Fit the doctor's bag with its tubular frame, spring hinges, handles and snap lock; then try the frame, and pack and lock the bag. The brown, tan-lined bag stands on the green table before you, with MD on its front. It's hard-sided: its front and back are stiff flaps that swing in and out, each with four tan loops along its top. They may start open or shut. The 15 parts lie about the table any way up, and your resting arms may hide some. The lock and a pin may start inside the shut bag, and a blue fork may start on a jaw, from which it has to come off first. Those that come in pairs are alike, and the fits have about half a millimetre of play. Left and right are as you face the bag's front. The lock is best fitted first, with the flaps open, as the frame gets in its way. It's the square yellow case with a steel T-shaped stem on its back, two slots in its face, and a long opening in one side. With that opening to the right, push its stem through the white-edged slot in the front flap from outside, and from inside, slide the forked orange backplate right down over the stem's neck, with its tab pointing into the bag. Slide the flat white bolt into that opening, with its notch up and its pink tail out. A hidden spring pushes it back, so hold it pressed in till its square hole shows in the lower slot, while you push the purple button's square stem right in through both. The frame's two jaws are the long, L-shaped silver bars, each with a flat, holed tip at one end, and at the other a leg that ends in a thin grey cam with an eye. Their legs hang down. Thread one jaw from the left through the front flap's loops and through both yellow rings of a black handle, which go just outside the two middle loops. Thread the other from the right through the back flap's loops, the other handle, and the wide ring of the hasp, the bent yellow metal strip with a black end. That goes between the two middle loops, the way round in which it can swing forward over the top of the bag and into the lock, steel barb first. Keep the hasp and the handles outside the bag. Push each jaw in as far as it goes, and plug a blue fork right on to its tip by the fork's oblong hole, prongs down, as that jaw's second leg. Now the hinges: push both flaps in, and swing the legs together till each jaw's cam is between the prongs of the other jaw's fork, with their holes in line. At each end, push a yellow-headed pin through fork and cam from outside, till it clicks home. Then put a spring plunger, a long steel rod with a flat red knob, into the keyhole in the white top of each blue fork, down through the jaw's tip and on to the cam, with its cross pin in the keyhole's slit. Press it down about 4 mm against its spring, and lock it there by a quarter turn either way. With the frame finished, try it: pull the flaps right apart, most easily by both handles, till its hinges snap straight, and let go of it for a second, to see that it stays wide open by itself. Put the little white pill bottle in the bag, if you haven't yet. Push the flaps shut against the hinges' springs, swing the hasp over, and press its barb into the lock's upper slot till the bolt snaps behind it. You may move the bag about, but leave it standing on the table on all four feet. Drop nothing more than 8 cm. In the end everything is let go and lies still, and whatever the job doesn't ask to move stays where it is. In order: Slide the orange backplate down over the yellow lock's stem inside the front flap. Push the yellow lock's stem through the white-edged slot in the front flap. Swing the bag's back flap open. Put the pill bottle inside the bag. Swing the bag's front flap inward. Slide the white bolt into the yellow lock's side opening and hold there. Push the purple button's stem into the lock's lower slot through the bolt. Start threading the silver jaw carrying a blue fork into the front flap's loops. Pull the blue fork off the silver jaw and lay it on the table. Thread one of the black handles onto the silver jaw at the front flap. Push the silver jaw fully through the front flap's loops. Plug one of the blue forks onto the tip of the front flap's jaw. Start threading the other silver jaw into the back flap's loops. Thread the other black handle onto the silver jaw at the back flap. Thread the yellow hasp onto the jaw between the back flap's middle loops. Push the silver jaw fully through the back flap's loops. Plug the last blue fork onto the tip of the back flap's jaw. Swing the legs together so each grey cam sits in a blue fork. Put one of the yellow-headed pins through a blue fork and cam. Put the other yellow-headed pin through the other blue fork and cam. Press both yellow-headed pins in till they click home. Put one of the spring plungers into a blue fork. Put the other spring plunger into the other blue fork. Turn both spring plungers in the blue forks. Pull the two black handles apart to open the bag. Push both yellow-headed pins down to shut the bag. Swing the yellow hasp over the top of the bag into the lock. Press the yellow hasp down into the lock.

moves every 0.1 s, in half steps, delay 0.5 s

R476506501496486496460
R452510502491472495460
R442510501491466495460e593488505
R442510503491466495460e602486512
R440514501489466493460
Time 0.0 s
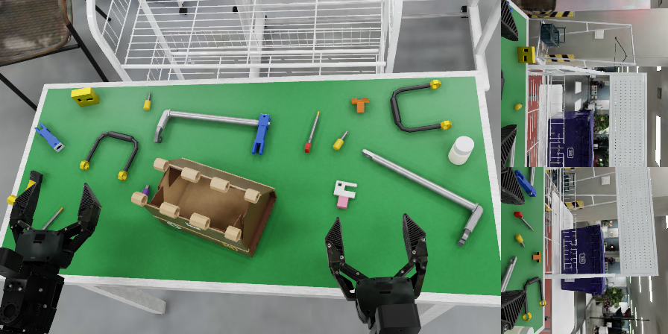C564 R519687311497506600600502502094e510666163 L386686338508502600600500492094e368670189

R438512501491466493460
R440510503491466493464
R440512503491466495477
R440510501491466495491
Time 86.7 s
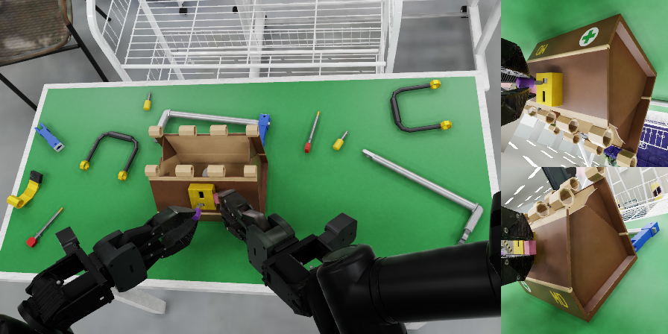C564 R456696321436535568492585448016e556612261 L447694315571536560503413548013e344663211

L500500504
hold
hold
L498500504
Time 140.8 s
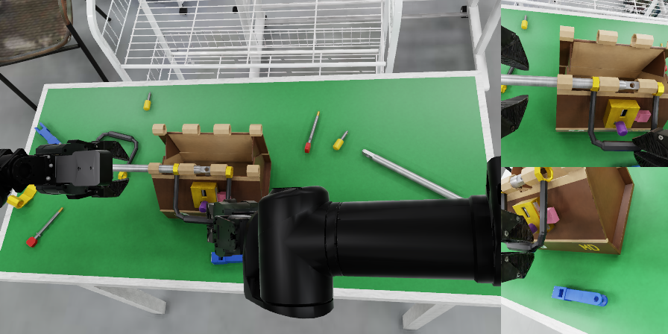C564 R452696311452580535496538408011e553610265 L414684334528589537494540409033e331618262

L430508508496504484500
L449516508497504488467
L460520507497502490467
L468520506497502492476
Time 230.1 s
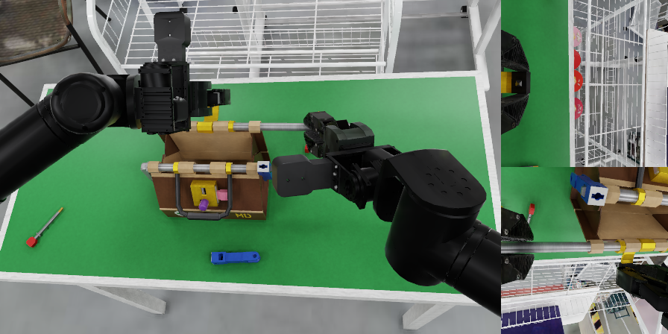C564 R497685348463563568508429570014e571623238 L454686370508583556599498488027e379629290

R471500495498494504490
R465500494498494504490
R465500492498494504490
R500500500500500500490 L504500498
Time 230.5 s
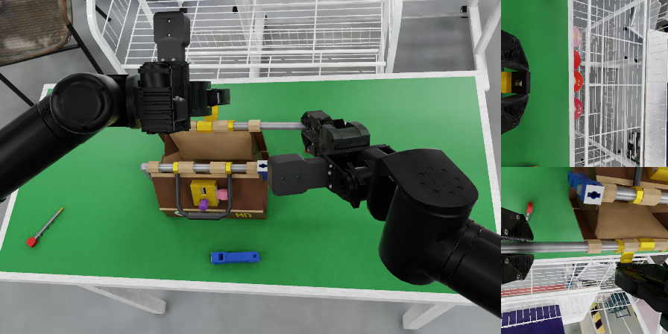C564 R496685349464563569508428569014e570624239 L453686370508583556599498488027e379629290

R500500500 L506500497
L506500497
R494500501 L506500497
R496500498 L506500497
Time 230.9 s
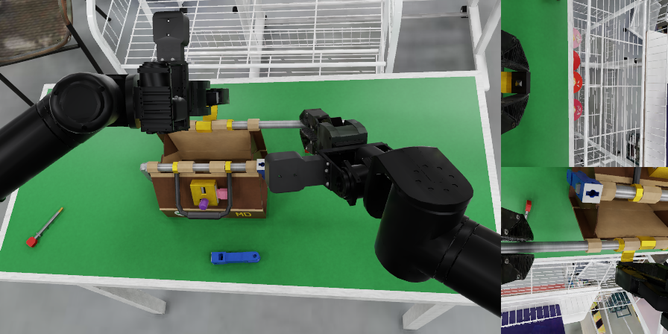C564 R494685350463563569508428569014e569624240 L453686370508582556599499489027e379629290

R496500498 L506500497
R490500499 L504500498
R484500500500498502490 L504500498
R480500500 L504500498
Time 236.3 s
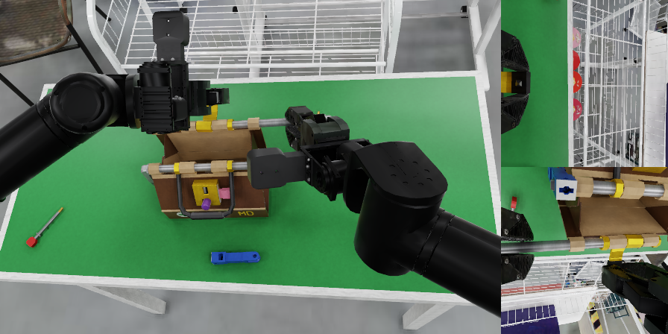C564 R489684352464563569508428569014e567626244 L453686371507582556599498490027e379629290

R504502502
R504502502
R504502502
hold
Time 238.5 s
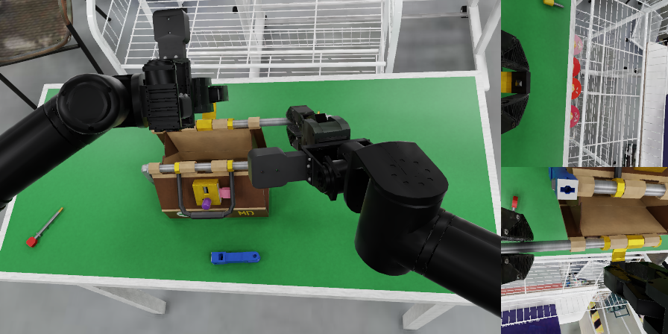C564 R490685352464563569508428569014e567626244 L452686371502582557600500496027e381630290

L502500498
L502500496
hold
hold
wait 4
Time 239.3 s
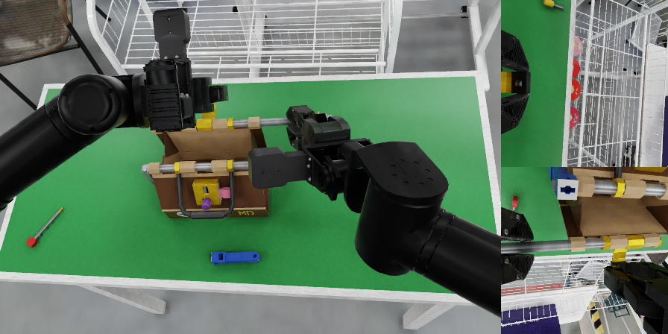C564 R490685352464563569508428569014e566626244 L452686371502582557600500497027e381630290

R494500501498498500490
R488500501
R488500501
R484500498498498502490
R477500497496496502490
R477500497
R477500495
R479500492
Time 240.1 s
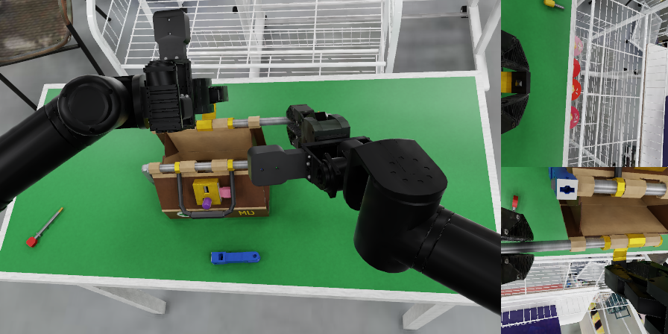C564 R490685352464563569508429570014e566626245 L452686371502582557600500497027e381630290

R479500492
R479500492
R479500492
R479500492
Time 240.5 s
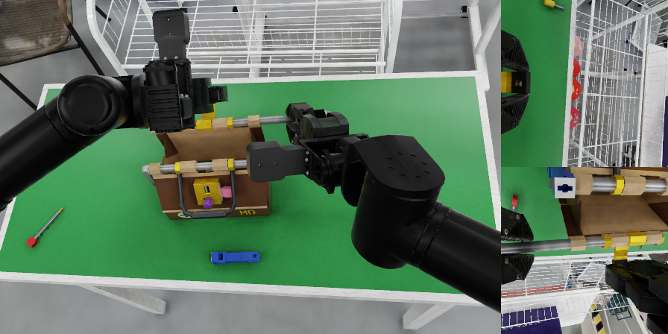C564 R490685353465564568508429570014e566626246 L452686371502582557600500497027e380630290

R479500492
R479500492
R485500494
R491498495
R493498495
R500498496
R504498498
R506498499
R504498500
hold
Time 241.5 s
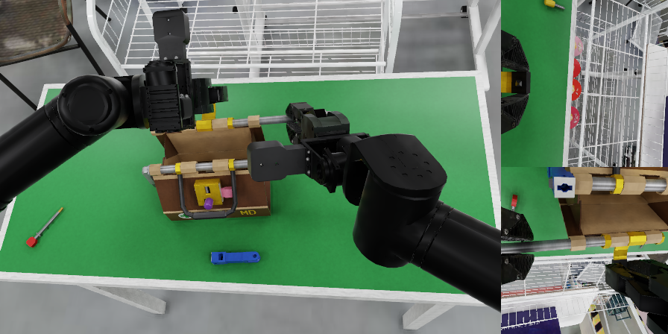C564 R490685353464564568508430571014e566626245 L452686371502582557600500497027e380630290

hold
hold
hold
hold
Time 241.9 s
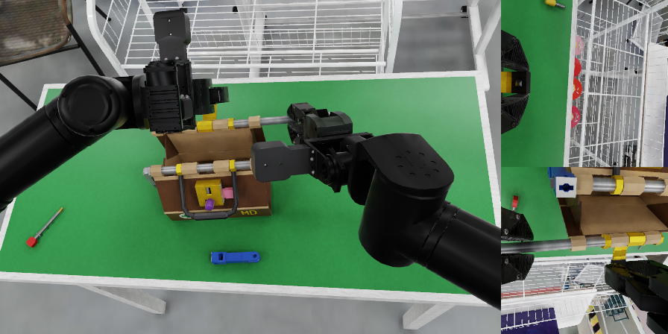C564 R490685353463564567507430571014e566625245 L452686371502583556600500496027e381630290

hold
L496500502500496500490
L492502503500492500490
L494502501
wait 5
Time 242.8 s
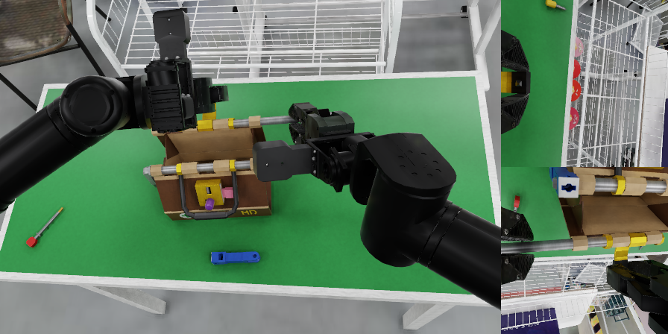C564 R491685353463564567507430571014e567625244 L452686371501582557600500499027e381630290

L498500502
L498498502
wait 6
R498500496 L500500498
R499500492 L499500494
R499500488 L499500490
R496502486 L499502488
R496502486 L499504488
R494504487 L499504488e488490501
R495502491 L497504492e490488501
R495502494 L498502496
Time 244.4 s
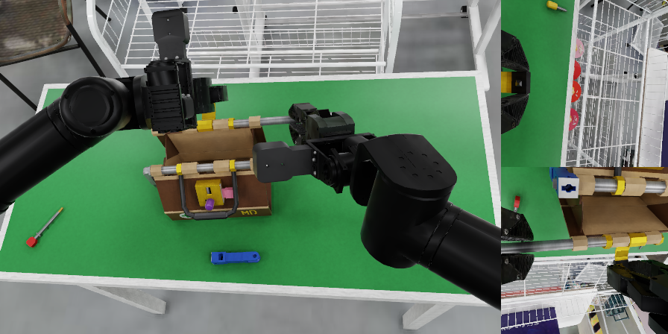C564 R491684352463564567507430571014e567625244 L452686370500582557600500500027e380630290

R498502496
R498502496
R498502496
R498502496
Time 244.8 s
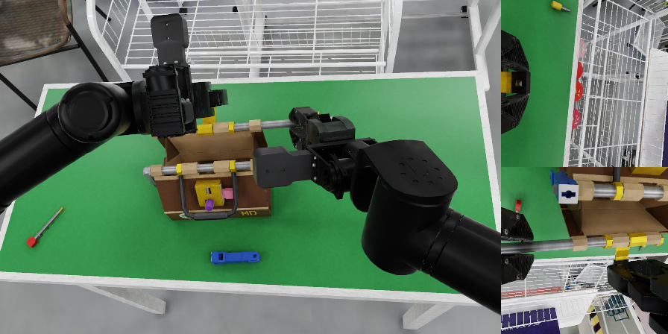C564 R491684350463564567507430571014e568625243 L452686368500582557600500500027e379630290

R498502496
R498502496
R498500496
R498500498
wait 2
R498500498500500500520 L500502502500502500490
R498500500500500500520 L500502504500504498490
R500502500500500500518
R502502502500500500508
R504502502
R506504501
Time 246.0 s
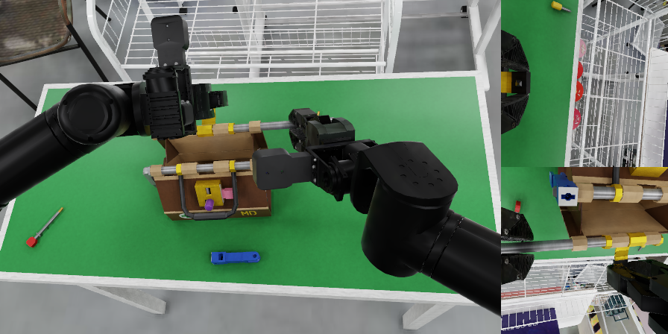C564 R491684350463564567507430571015e568625243 L452686368501582557600499499027e379629290

R506504501
R506504501
R506504501
R504502502
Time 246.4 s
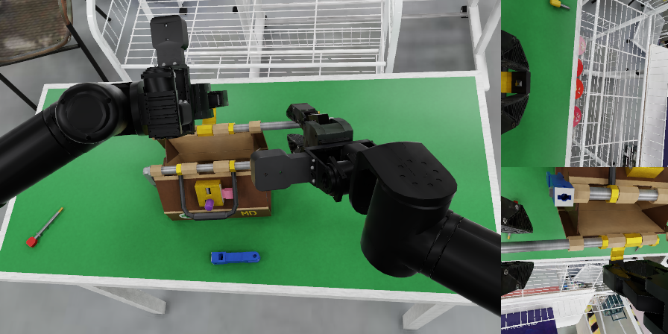C564 R490684350462563567507429571032e568625243 L452686368502582557600499498027e378629290

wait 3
R506484483
R510468465
R533474474500496504500
R555492490501492508500
R564504499499496506500
R564506499499496506500
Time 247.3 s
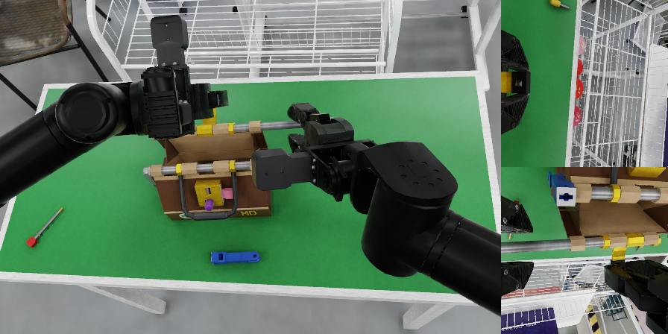C564 R491684349463564567507430571032e569624241 L452686368503582557600499498027e378629290

R562502499499494506500
R566506500498496504500
R549506506500496504468
R539512510498496504468
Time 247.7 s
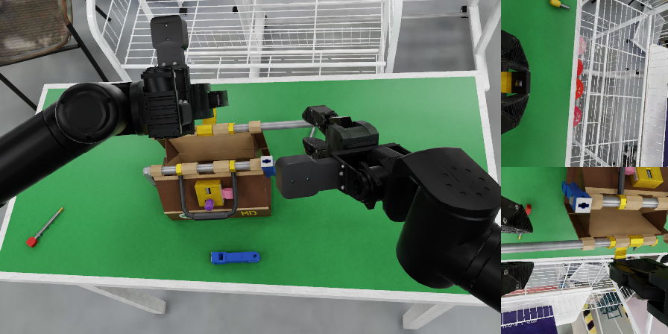C564 R500681345458562566507430571032e573620233 L452686368503582557600499498027e378629290

R531512510498498504476
R521510508500498504494
R507510507
R499512510
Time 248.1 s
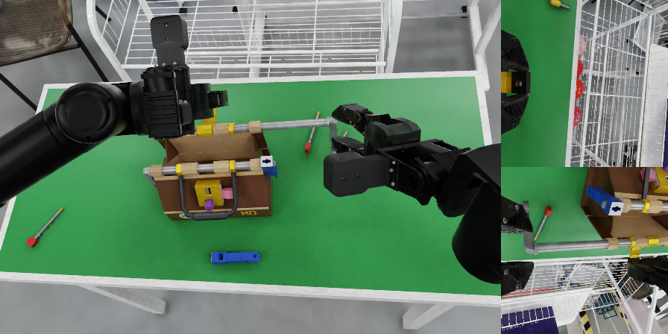C564 R511681346453560564507430571025e575619229 L452686368503582557600499498027e378629290

R493512511
R495514509
R495514509
R495514509
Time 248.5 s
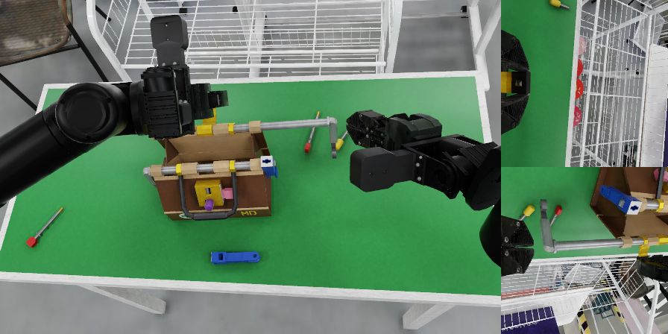C564 R516683347450559563507430571000e575619229 L452686368503582557600499498027e378629290

R496510504
R498506498
R498504496
R496502496
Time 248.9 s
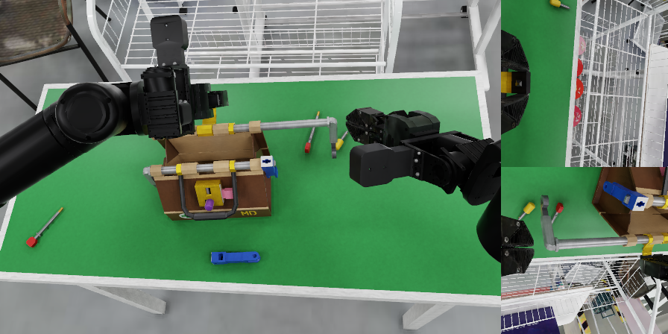C564 R515685350450559563507430571000e574621231 L452686369503582557600499498027e378629290

R498502498
R498504498
hold
R498502498
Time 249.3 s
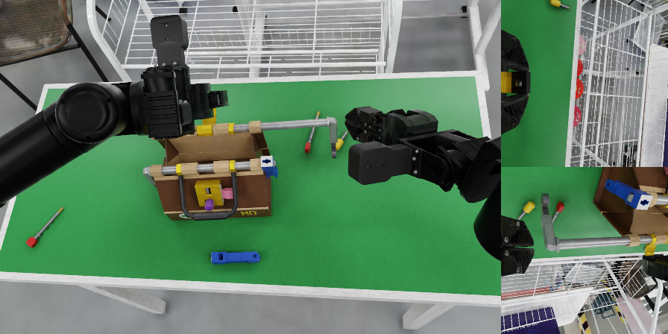C564 R515686351450559563507430571000e573621232 L452686369502582556600499498027e378629290

R498502498
R498502498
R498502498
R498502498
R498502498
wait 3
R494500499
R488500499
R484500500
R486500500
R486500500
R486500500
R486500500
R482500498
R482500498
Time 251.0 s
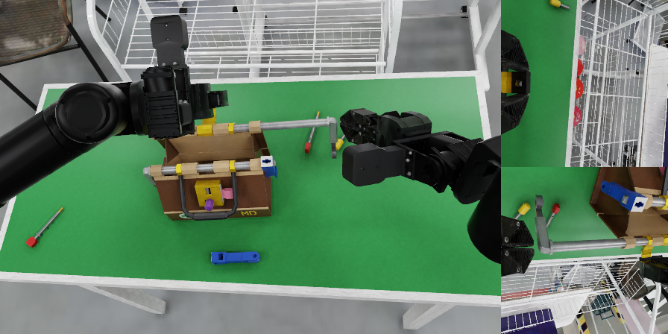C564 R512686350450559563507430571000e573622233 L452686369502582556600499498027e378629290

R482500498
R482500498
R484498498
R488498499
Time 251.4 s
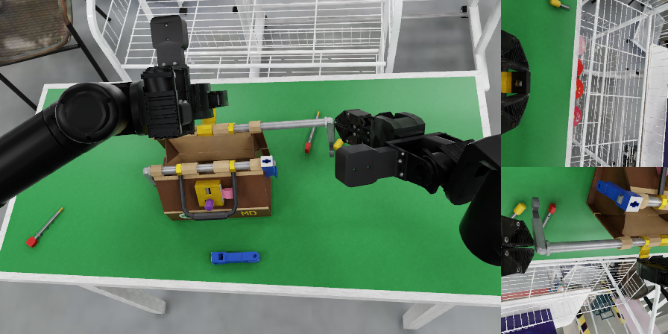C564 R510686350450559563507430571000e573622233 L452686369502582556600499498027e378629290

R494498501
hold
hold
hold
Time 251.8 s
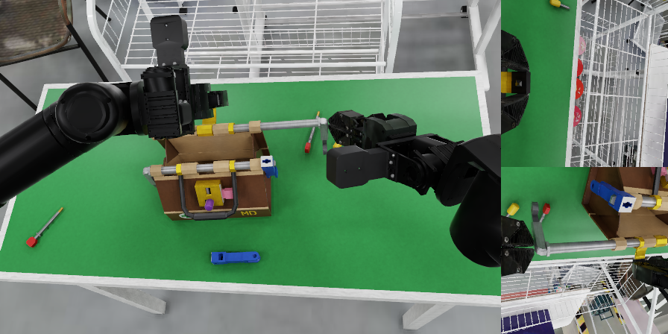C564 R507686350450560563507430571000e573622234 L452686369502582556600499498027e378629290

hold
L500500500500500500514
L502500500500500500514
L502498500500500500513
L506498497500502500506
L508498497
L508498499
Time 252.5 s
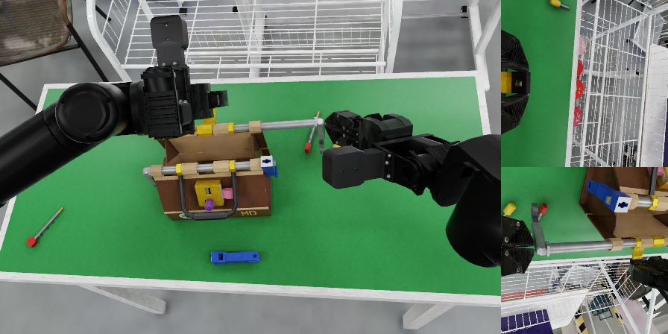C564 R506686350450559563507430571000e572622234 L452686369502582556600499498027e378629290

L508496499
L510496497
L510496497
L510498497
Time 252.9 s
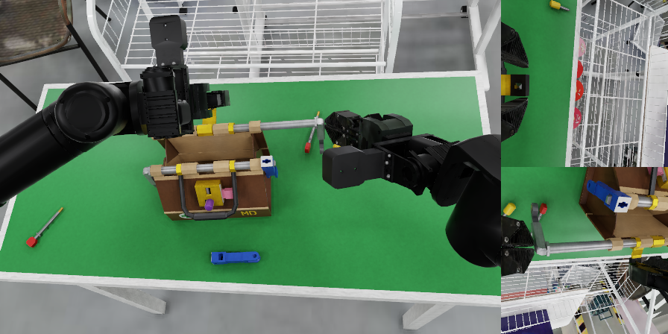C564 R506686350450559563507430571000e572622234 L451687369502583556600499498040e378629290

L510498497
L510498497
L510498497
L510496497
L508498497
L504498500
L504498500
L504498500
L504498500
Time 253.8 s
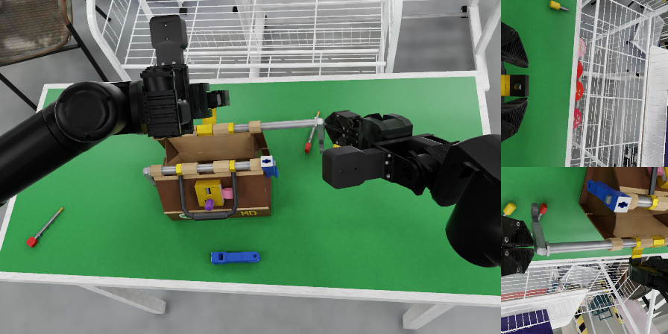C564 R506686350450559563507430571000e572622234 L451687369502583556600499498040e378629290

L504498500
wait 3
L499470488
L499440478
L482432470
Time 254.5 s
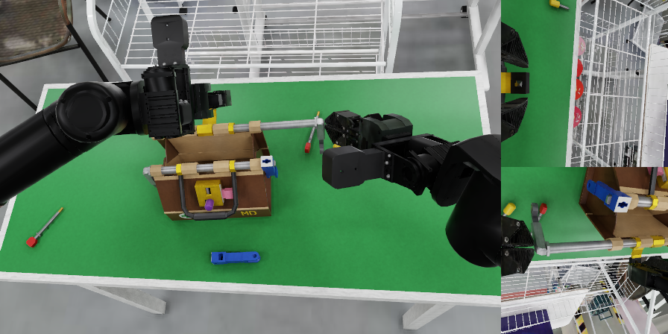C564 R506686350450559563507430571000e572622234 L452686369502582556600499497040e378629290

L463444462
L460470466
L475486477e459476493
L480496482e465472496
L481494490
L487496489
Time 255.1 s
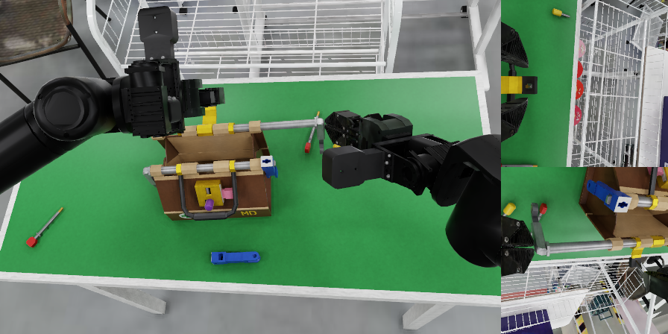C564 R506686350450559563507430571000e572622234 L448675362502583556600499498040e373626290

L487498489
L485498490e479476496
L487498489e478470499
L487496493
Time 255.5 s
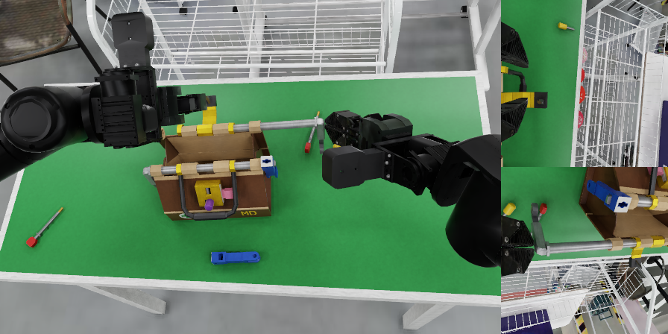C564 R506686350450559563507430571000e572622234 L444673359502582557600499497040e366623288

L493498495
L496500498
hold
hold
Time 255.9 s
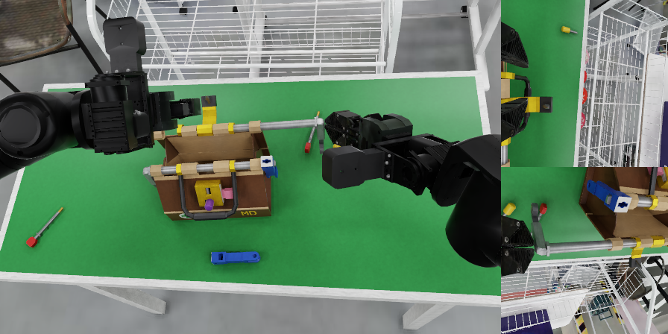C564 R506686350450559563507430571000e572622234 L441673357503583556600499497040e363621287

hold
hold
hold
hold
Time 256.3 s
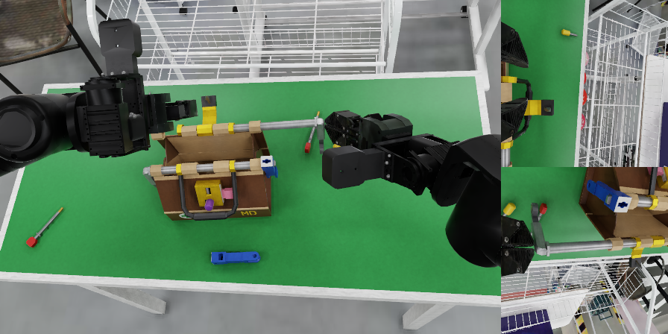C564 R506686350450559563507430571000e572622234 L440673356502583556600499497040e360618287

hold
L500500498498516498500
L500502498496530496500
L490500503496534496500
L492498503496534496500
L491498505496534498500
L493498505496536498500
L491498505496534498500
L489500505496534498500
L492498503496534496500
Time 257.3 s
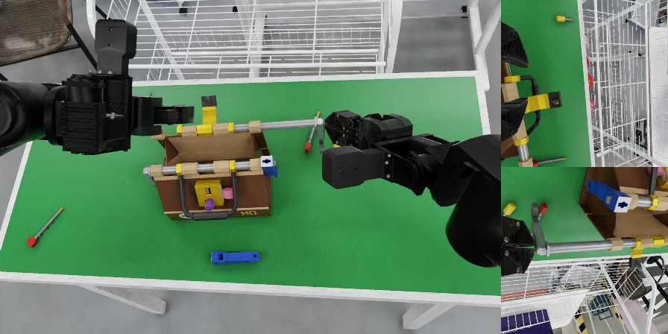C564 R506686350450559563507430571000e572622234 L441673355519584551596495473040e357615286

L492496503496534496500
L496496502496534496500
L496498500494534497500
L498498500494536497500
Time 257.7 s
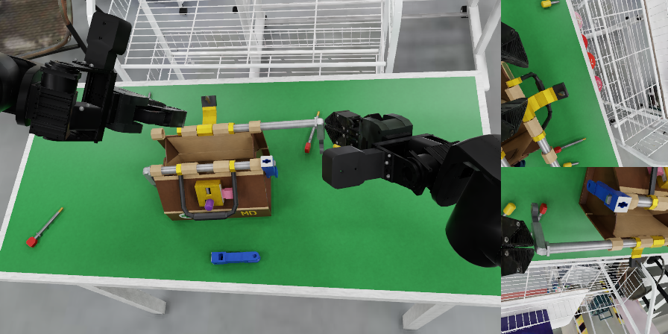C564 R506686350450559563507430571000e572622234 L440674355531585542587493451040e355612285

L496498500496536498500
L496500498496536498500
L496502498494536497500
L494504499494534499500
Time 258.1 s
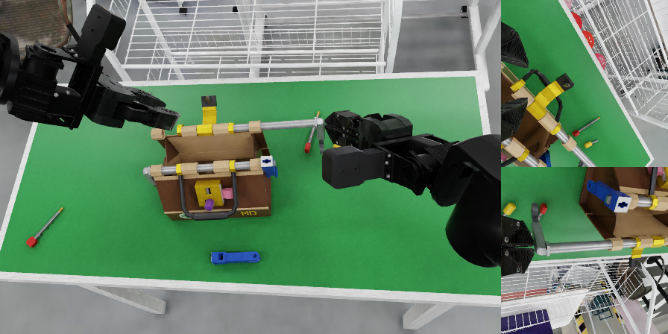C564 R506686350450559563507430571000e572622234 L439674355544585527568487428040e356608286

L494504501496534498500
L496504500496536496500
L492506501496536498500
L492506503496534498500
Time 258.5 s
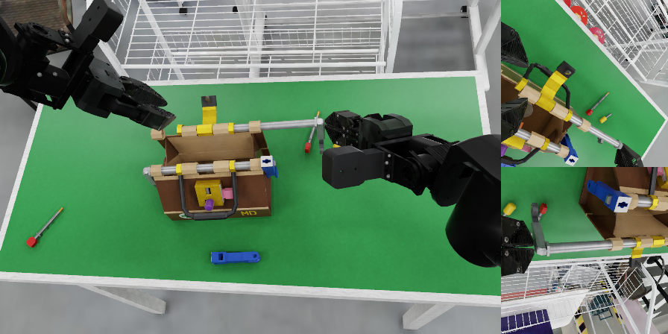C564 R506686350450559563507430571000e572622234 L439673354552585510545483412040e359604287

L494504503496534498500
L492504503496534498500
L492504503494536497500e550526516
L493506505496520498500e531524510
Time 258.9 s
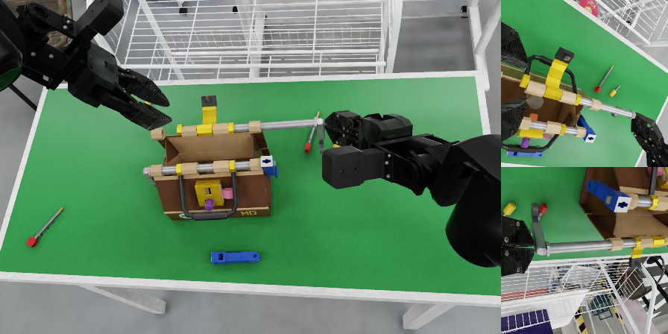C564 R506686350450559563507430571000e572622234 L438674353554584495523479405040e362602289

L501506506
hold
hold
hold
